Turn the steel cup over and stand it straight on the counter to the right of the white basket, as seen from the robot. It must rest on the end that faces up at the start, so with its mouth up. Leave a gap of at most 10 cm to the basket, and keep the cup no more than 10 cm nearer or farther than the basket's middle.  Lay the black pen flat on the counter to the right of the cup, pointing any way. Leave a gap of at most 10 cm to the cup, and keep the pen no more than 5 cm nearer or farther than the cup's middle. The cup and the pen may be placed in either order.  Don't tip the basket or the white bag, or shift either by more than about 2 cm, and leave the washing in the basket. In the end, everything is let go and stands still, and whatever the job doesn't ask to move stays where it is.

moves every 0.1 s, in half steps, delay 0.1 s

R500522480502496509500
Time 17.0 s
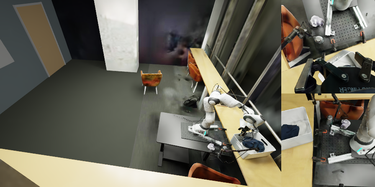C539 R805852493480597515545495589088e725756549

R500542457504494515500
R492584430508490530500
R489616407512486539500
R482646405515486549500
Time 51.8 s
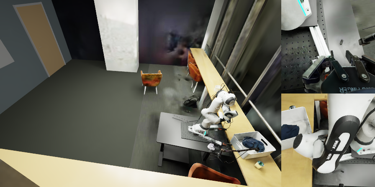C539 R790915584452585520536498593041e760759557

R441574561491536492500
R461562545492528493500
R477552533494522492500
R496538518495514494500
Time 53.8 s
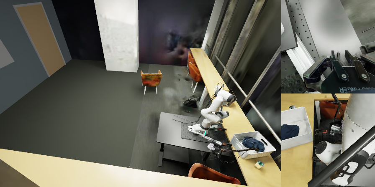C539 R779928595461588526555500584037e764762568

hold
hold
R501506502
R503512500
R502518499
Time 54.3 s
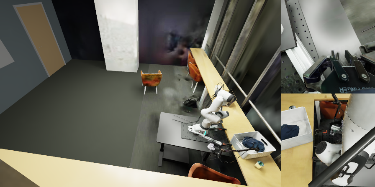C539 R779928595461589526555499584037e764762568

R502522499
R502520499
R500520500
R501516502
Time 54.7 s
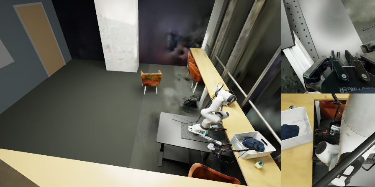C539 R779930595462589526555499583037e766764570

R500514503
R500514503
R498512504
R498512504
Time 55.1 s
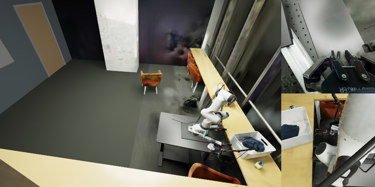C539 R779932595461589526555499583037e769765572

R498512504
R500512503
R500512503
R498512501
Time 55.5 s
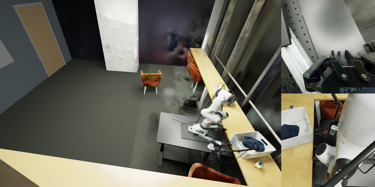C539 R779934595461589526555500583038e770766573

R500500500
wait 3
R500498500
hold
R500496500500500500462
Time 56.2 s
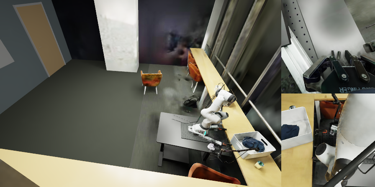C539 R779934595462589526555499583038e770766573

R500496500500500500462
R500498500500500500464
R497498500500500500474
R497500500500498500483
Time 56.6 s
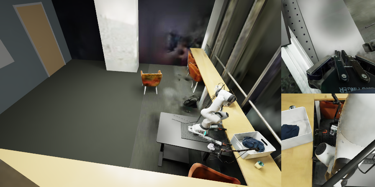C539 R780933595462589526556499583013e770766573

R497500500500498500491
R497500500500500500492
R497500500498500501492
hold
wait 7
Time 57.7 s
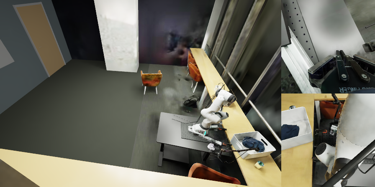C539 R780933595462589526555499583008e770766573

R518476497501494502492
R537452492504490505492
R569414482506490508492
R595378472510492510492
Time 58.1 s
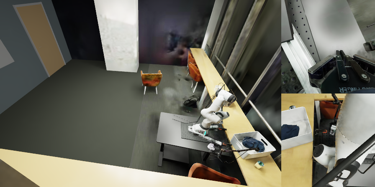C539 R782932593459588522551502586008e769765571

R609360449513506507492
R612354429512518506492
R600368400511534504492
R588384384508546501492
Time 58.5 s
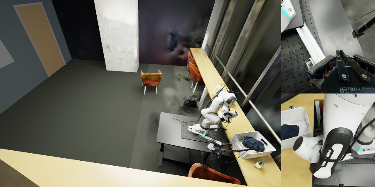C539 R799916585456587524552502586008e764760559

R576402373507556500492
R568414372504562499492
R565420372504564499492
R565424372504566499492
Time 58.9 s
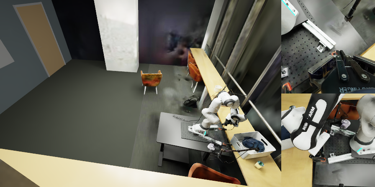C539 R813904564466587536574501567008e757758547

R565424372504566499492
R567426370504566499492
R569426366503566500492
R569428363503566500492
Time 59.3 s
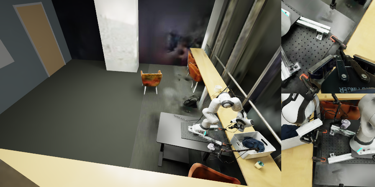C539 R825896543482588544593500538008e752757541

R569434356503564500492
R568440352504564499492
R566452346504562499492
R565464339506560501492
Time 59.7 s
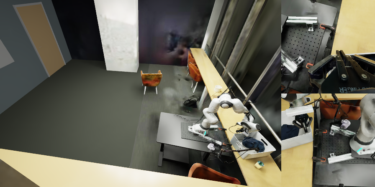C539 R835887520499589545600499504008e752757538

R560476332506558501492
R558486329507554502492
R553496323505550504492
R550504320505546504492
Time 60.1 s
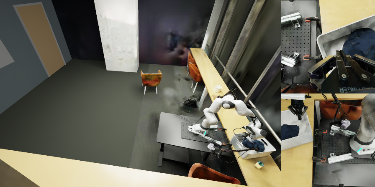C539 R843883494514589543596498474008e761760535

R545512316504542502492
R542518316506538501492
R536524314506534501492
R533528313507532500492
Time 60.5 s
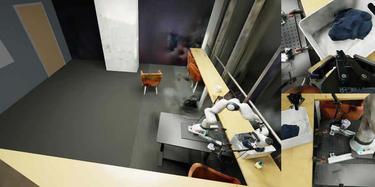C539 R848884467522590538588499452008e775768529

R533534313506530498492
R533538313506530498492
R535554319506530498492
R537566322508528497492
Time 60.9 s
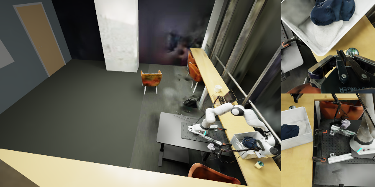C539 R850890440528590533578499438008e787781517

R540594338506528495492
R539614351506526495492
R541632383506522495492
R541640405504520495492
